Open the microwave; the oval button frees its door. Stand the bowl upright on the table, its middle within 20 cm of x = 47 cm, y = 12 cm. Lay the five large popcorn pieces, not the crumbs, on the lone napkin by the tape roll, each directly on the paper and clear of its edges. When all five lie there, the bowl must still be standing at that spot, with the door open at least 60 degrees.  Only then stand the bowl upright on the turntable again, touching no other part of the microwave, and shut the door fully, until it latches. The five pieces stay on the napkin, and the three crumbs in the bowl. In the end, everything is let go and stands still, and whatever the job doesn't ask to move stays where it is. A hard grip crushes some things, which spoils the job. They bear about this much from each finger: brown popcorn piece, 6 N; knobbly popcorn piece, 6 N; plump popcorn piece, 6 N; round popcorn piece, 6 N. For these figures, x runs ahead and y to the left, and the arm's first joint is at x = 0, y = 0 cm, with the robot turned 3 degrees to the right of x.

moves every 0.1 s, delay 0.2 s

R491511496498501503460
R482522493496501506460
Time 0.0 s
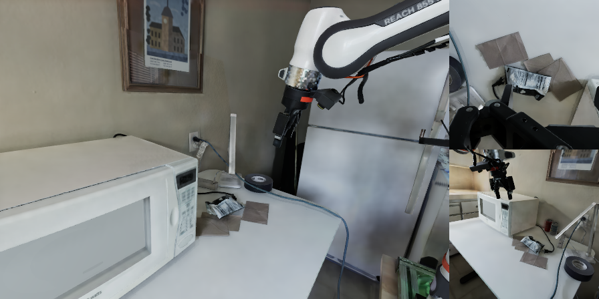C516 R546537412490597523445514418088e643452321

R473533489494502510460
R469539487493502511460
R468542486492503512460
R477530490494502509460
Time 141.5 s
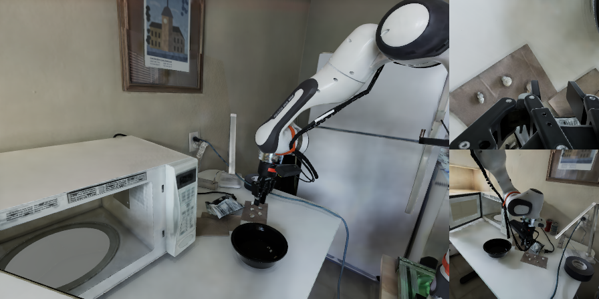C516 R543606441482598486432478430036e601465374

R526488452481494515500
R520489463486496511500
R515494466488497509500
R509498467490497508500
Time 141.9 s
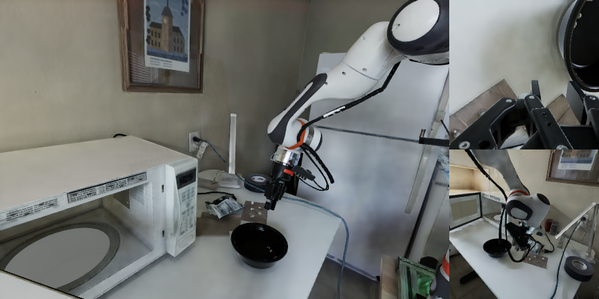C516 R550604430469589467441455433036e608464375

R507500467491497507500
R504504472493498504500
R502506478495499502500
R500508483497499501500
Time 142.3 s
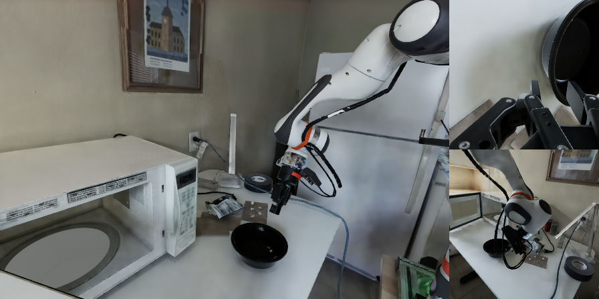C516 R552604424464584459446445436036e610464375

R499508485
R499509487
R499509489
R500510490
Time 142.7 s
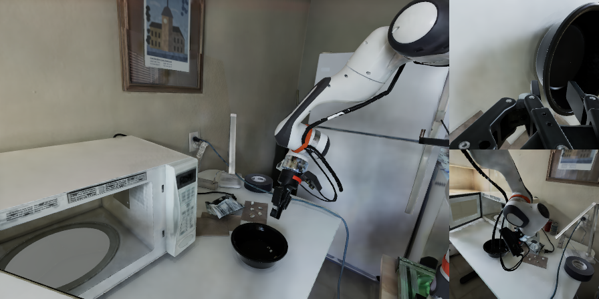C516 R551606420463582456448443436036e610464376

R501508492
R502506493
R503504494
R503503495
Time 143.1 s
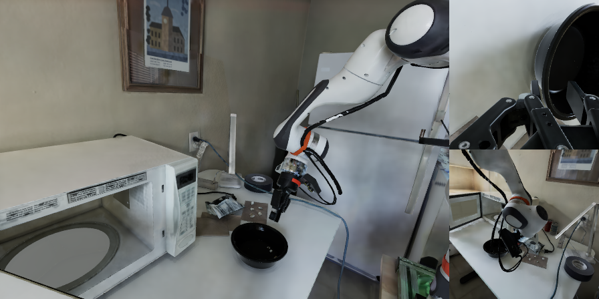C516 R550608419463582456448442437036e609465377

R502502495
R502500496
R501499497
R500498499
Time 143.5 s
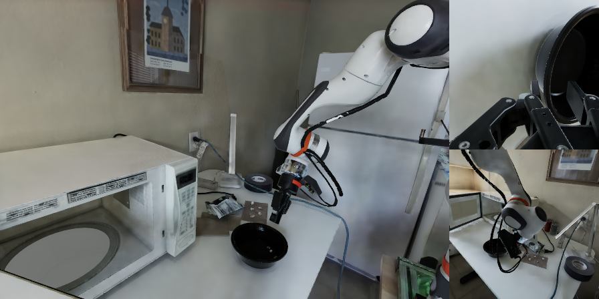C516 R551609418463582456448443437036e609465377

R500497500
R500497500
R501497500
R501498500
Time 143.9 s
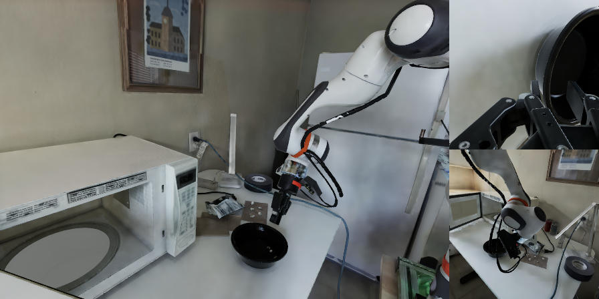C516 R551609418464582456448443437036e609465377

R502499500
hold
hold
hold
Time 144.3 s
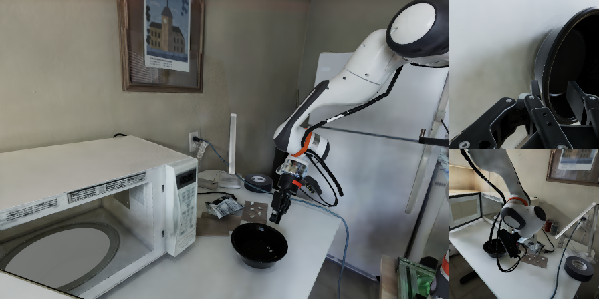C516 R551609418464582456448443437036e609464377

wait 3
R496507496
R492514493
R489521490
R486527488
R486529489
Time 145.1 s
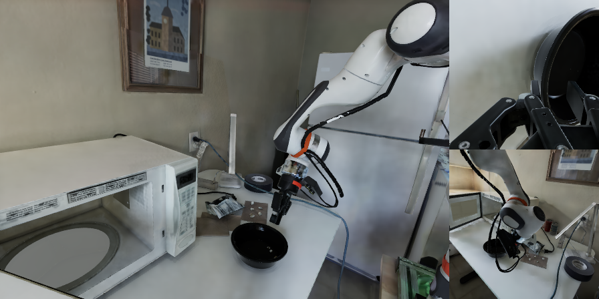C516 R550610416464582456447443437036e608465377

R486529490
R489522495500499501464
R493515499500500501464
R495509502500500501466
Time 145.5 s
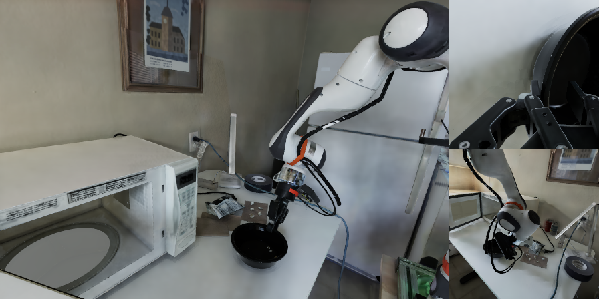C516 R547616412464582456447443437034e606467379

R495506503500500501476
R495505503500500501484
R495505503500499501490
R495505503500499501490
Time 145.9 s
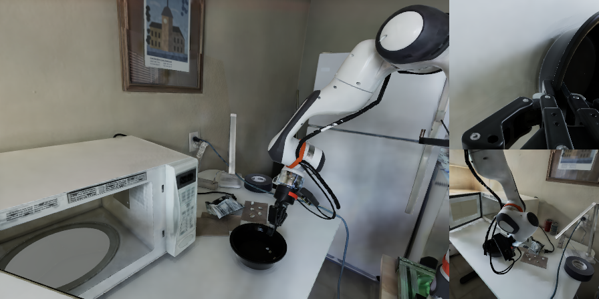C516 R547618412464582456446443437010e605468380

R496505503500500501490
R498505503
R500504503
R501504502
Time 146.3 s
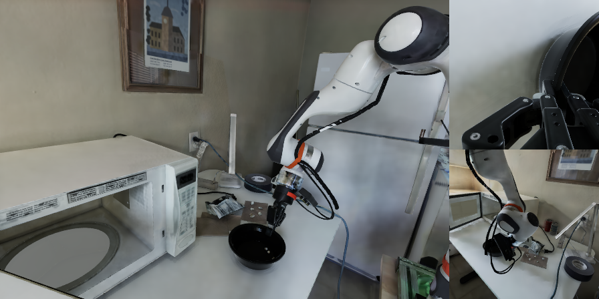C516 R546618412464582456447443437010e605468380

R501504502
R501494501
R500484501
R496474496
R492465490
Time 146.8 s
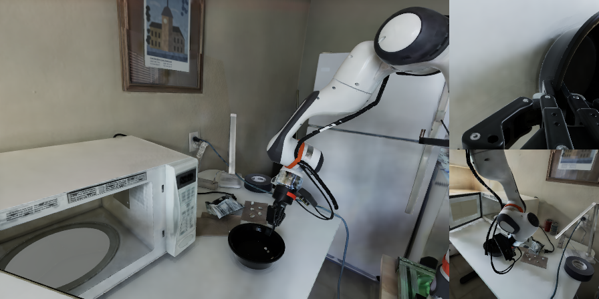C516 R545618412463582456447443437010e605468380

R483464477
R477467466499502499490
R476472458498503498490
R475478455498503498490
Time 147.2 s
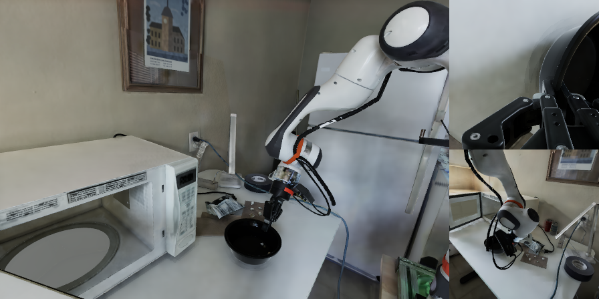C516 R540612411462582457449443436010e605466377

R476482456499504497490
R476484457500504497490
R484486467500503497490
R484485467501503497490
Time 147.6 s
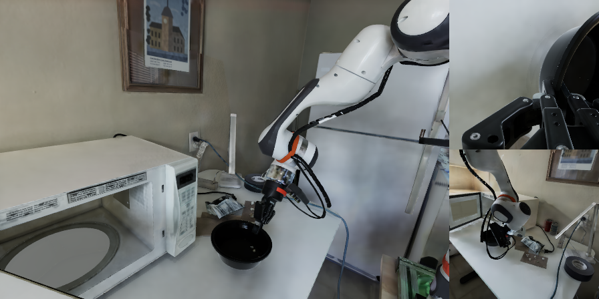C516 R530608399461581456448441438010e603463371

R482485467501504497490
R479484464500504497490
R484485469500504497490
R483485469500504497490
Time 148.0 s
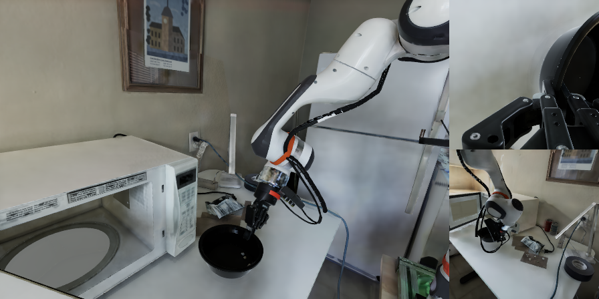C516 R522607390460581457447441439010e601462368

R481486468501504498490
R477485465501504498490
R483487471501504498490
R480487471500505498490
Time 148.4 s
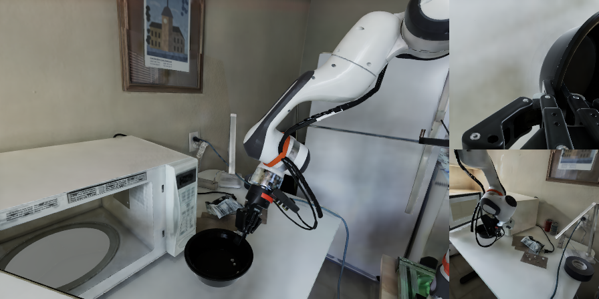C516 R514605381460581458445441440010e599461364

R477486472500506498490
R472486471500507498490
R477487476500506498490
R472487478500507498490
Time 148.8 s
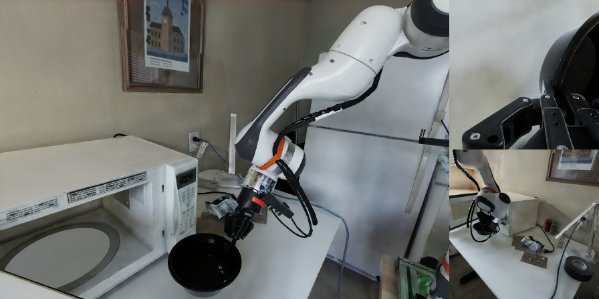C516 R507604373458581459443442442010e596461361

R467487479500508498490
R461488479499509499490
R468490482499508499490
R465493482499509499490
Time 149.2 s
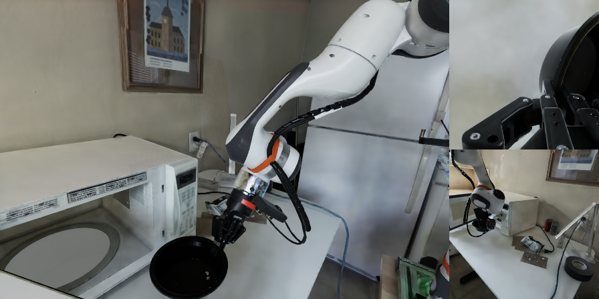C516 R498601366457582463439443445010e594461359

R462494484499510499490
R456494483498511499490
R463495486498509499490
R460496486498511500490
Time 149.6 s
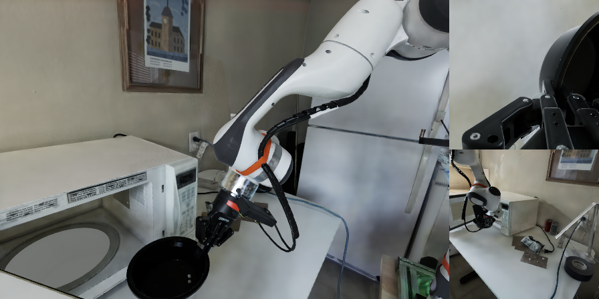C516 R488599361454582467435443449010e590462357

R458496488499512500490
R453495487499514500490
R461496488498511500490
R459496490498512499490
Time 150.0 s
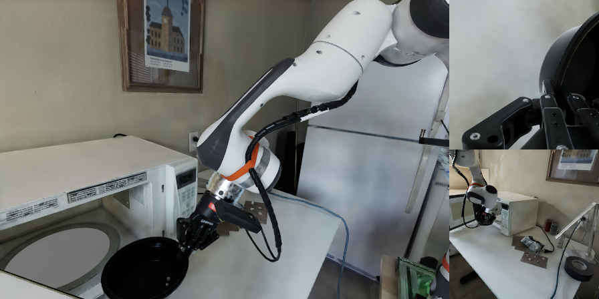C516 R477598358451582472430443456010e585465357

R456497495498514499490
R451497498499517499490
R461498499499513500490
R459499501500514500490
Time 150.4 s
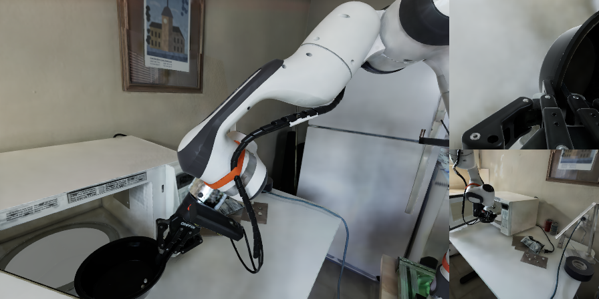C516 R465597355448582477425443467010e579469355

R457499506499517499490
R458499508500517499490
R454499509500519500490
R451499510500521500490
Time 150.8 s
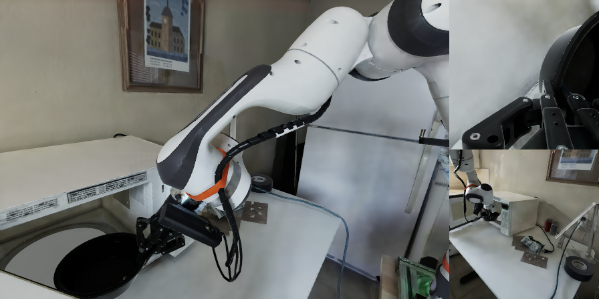C516 R454598356445582485420443479010e572474351

R458499510500517500490
R458502511500518500490
R459504512500519500490
R463504512500518500490
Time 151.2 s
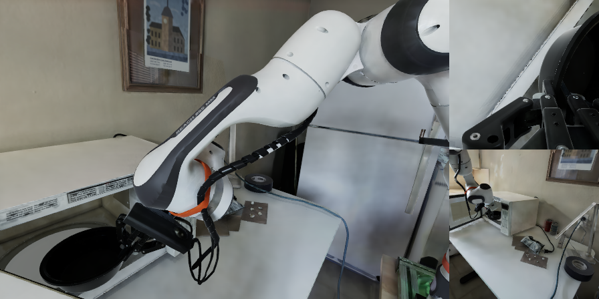C516 R443598359444582496418443494010e564479342

R466505508500515500490
R470505505500513500490
R474504505499511500490
R478503504499509500490
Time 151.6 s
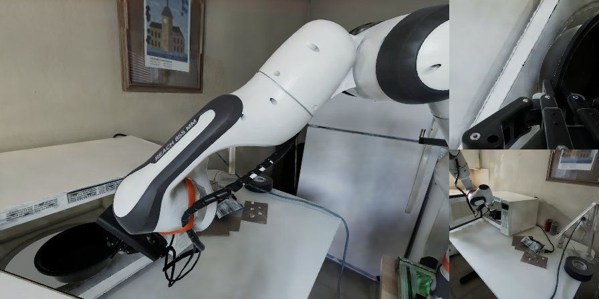C516 R434600362443582506418443508010e559486333

R482501503499506499490
R487501501499504499490
R490502500499503499490
R492504498
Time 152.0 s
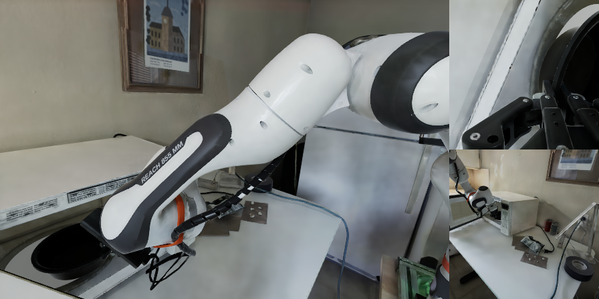C516 R430602364443581511420442514010e555491329

R493505498
R494504498499501499490
R494501498
R495498498
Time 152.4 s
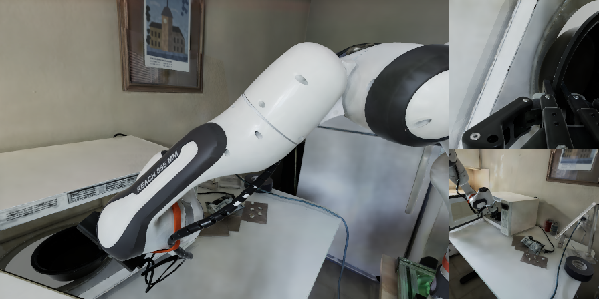C516 R429605364443582512420442515010e554494328

R497497498
R497497497
R498497497
R498497497
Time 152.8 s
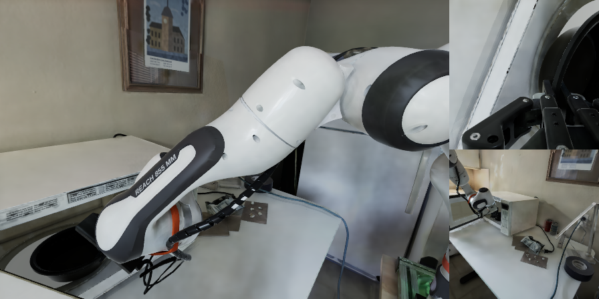C516 R428605364443581512420442516010e554495328

R498497497
R499497497
R499498498
hold
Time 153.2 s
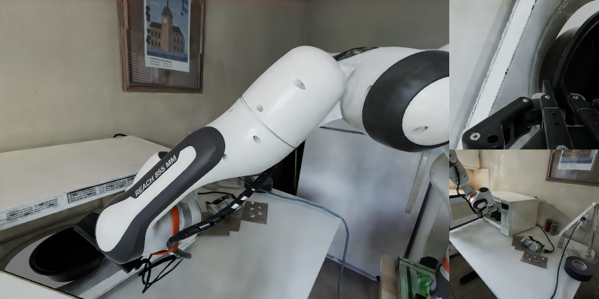C516 R427605364444582512420442516010e554495327

hold
hold
hold
R501500500499500500524
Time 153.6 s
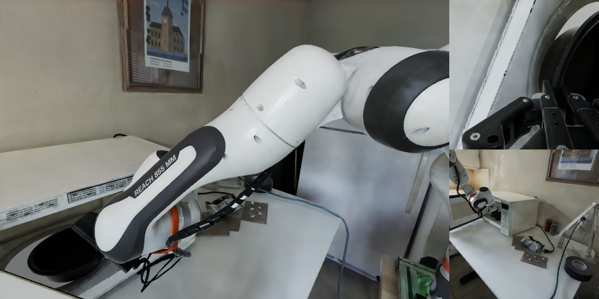C516 R427605364444582512420443516010e554495327

R501500500499500500524
R501500500499500500524
R501500500499500500516
R501500500499500500507
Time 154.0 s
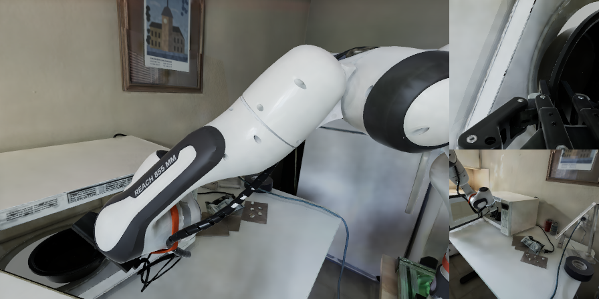C516 R427605364444582512420443516027e554495327

hold
hold
hold
hold
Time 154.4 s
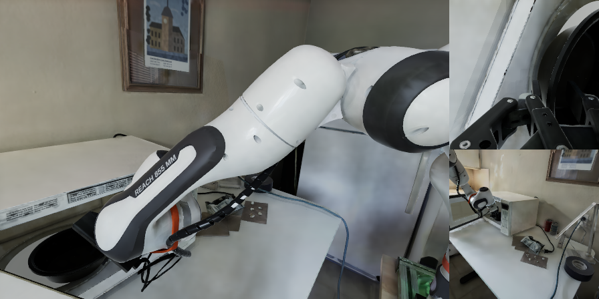C516 R427605364444582512420443517034e554495327

R500498498
R500498499
R500498499
R507488498
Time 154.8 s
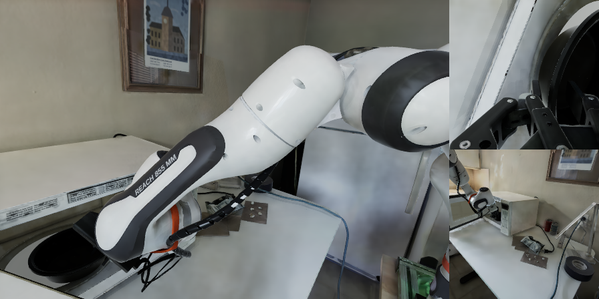C516 R427605364444582511420443517034e554494328

R514479497
R525473491501496499500
R535470484501492498500
R543474475502485497500
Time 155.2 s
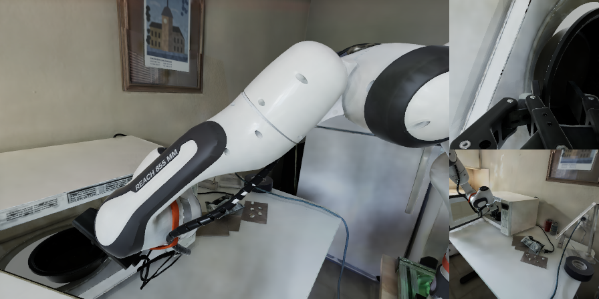C516 R428601364443582511420442517034e556491328

R548479469503480497500
R542485477503483497500
R543488479504482497500
R543489478504480497500
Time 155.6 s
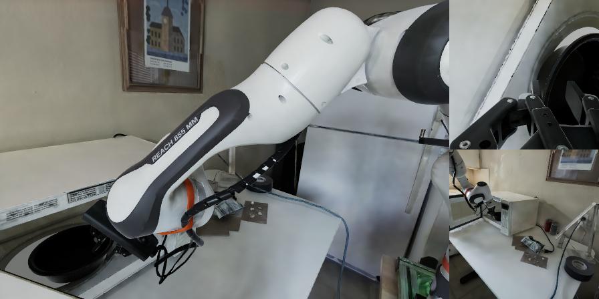C516 R436594355444583502417444504034e562481331

R537494482504483498500
R539493480503482498500
R542492478503480497500
R537494482502483497500
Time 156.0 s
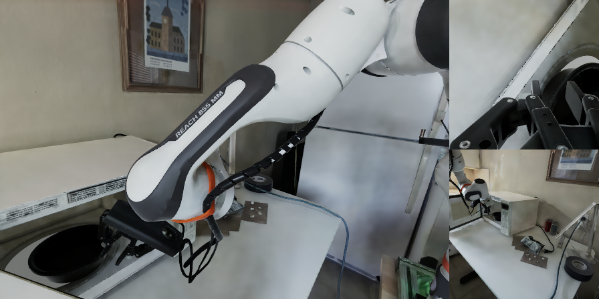C516 R445591348445583494418445487034e569473336

R538484474499484494476
R539474466496485491476
R530463463492493487478
R521455466490503484488
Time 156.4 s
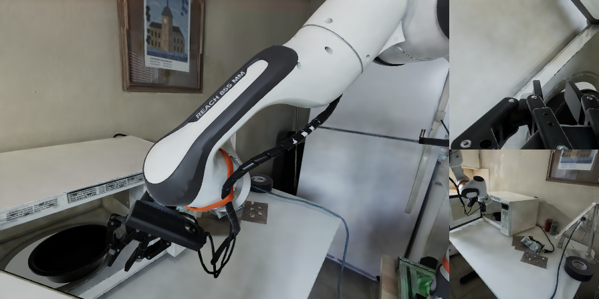C516 R453587339451585483419448472022e576467337

R512453471488512482500
R503455474487516482500
R496458477487518482500
R492461479487518481500
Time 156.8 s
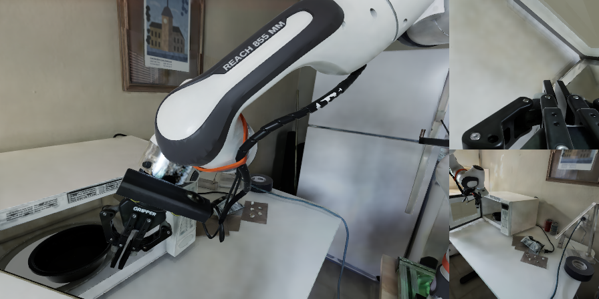C516 R458572327465589472411459480010e584461335

R489463480488519481500
R487463479488519481500
R485463478488519481500
R483464478488518481500
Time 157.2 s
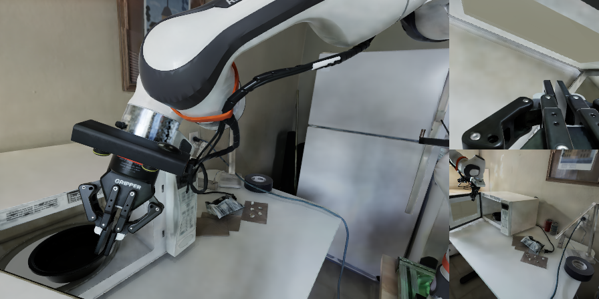C516 R458557319476590464403475500010e586460334

R479469469489517482500
R474474460489516483500
R472488454492512488500
R471500450495509492500
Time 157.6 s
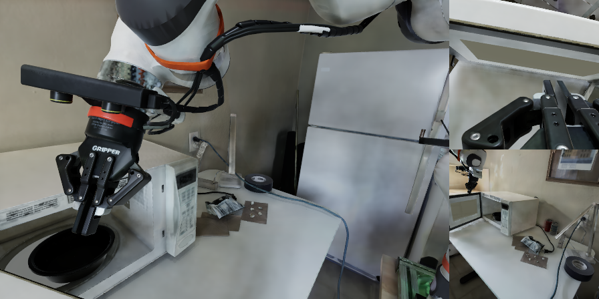C516 R457543310486588455402493516010e584462333

R472509450498506495500
R477512461499505497500
R478511463500504498500
R477510464500504499500
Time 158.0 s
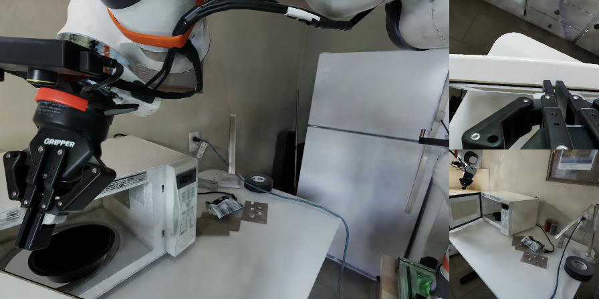C516 R452540295489587452402499521010e579465331

R475509460501504499500
R476510467501504500500
R476516466502504500500
R476521467502504500500
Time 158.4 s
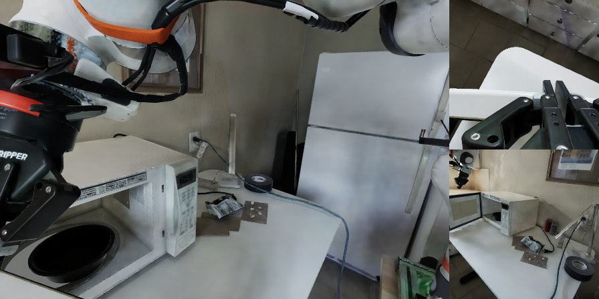C516 R450540283490587451402501520010e576468328

R477522472502504500500
R479529482502504500500
R482532492502504500500
R484534499502504500500
